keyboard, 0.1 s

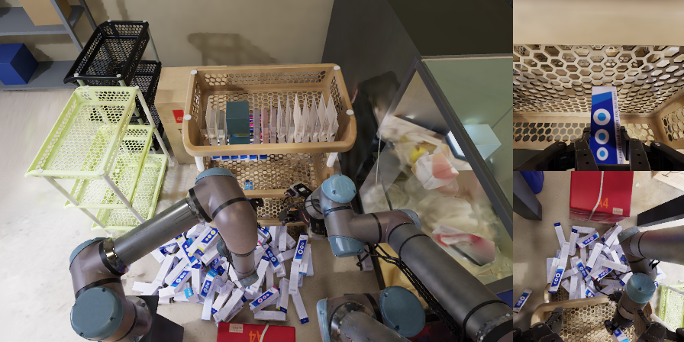R 128 910 399, -25 96 12, -97 -25 -1, 88. L -43 1216 682, -1 52 86, -100 2 -2, 40. Camera 1028, 0 83 56, 100 1 0

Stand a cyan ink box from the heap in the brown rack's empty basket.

L> f2 w4 k1 x40
